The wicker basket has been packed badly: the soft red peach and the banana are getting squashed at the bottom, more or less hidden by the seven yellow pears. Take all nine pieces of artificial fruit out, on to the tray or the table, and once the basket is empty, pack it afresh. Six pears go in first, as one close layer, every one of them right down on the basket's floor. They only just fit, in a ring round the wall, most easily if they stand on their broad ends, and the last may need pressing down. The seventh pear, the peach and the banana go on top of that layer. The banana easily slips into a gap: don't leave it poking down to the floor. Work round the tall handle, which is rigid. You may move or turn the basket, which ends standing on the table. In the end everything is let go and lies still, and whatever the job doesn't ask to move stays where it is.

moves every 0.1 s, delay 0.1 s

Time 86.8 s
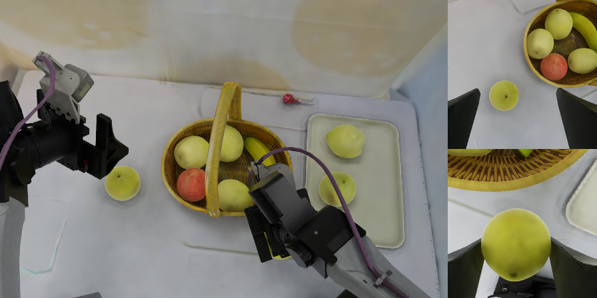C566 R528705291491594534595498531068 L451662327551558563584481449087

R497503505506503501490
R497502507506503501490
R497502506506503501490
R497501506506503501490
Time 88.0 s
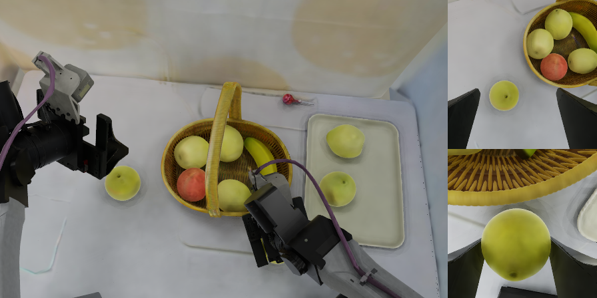C566 R528712291491593535595497530068 L451662327551558563584481449087

R498493507505502501490
R498494507505502501490
R498494507505502501490
R498494506505502501490
R498494506505502501490
R498493507505502501490
R498493507505502501490
R498493507505502501490
R498493507505503501490
R498493507505502501490
R498494506505502501490
R498494506505502501490
R498494506505502501490
R498494506505502501490
R498494506505502501490
R499494505504502501490
R499496503502502501490
R499497502
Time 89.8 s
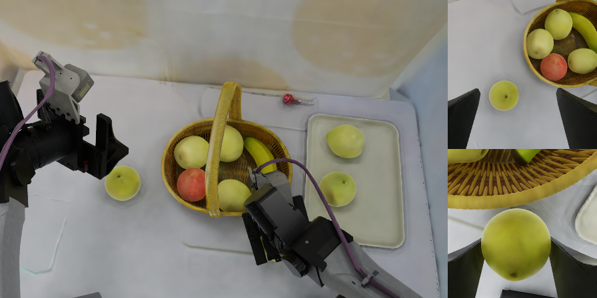C566 R528711292492592539596497528068 L451662327551558563584481449087

R499497501
R499497501
R498497501
R499498501501500501519
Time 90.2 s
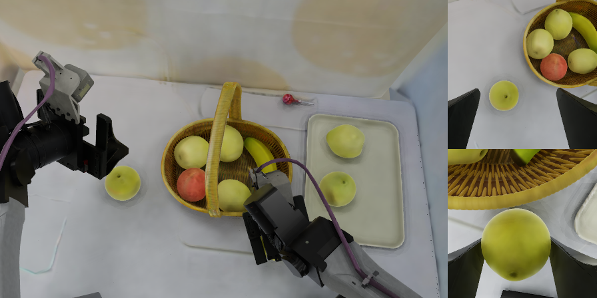C566 R528711292492592539596497528070 L451662327551558563584481449087

R499497501501500501519
R499498500501500500514
R499498500
R499498500
